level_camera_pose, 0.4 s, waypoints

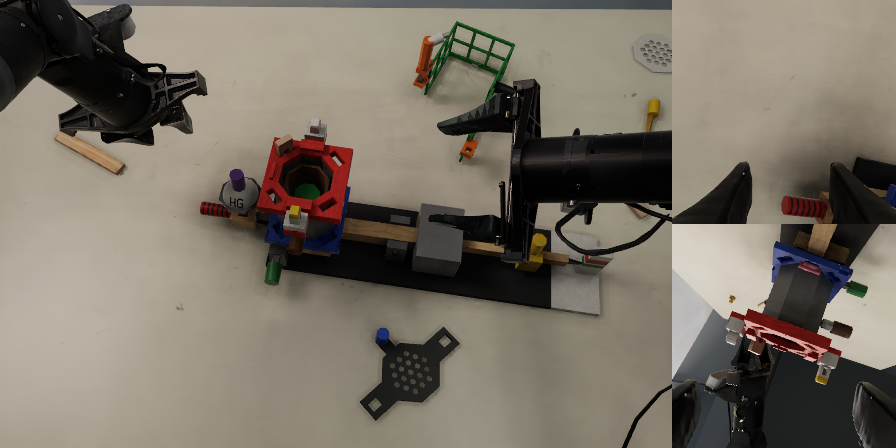R 115 501 303, -82 51 27, -11 31 -94, 86. L -191 585 414, 27 94 23, 95 -30 13, 43. Camera 705, 1 90 44, 100 -1 0
R529625326418551527489531406086 L452646354527594523595470513043

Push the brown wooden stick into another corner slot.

L432655360501599514575491565044
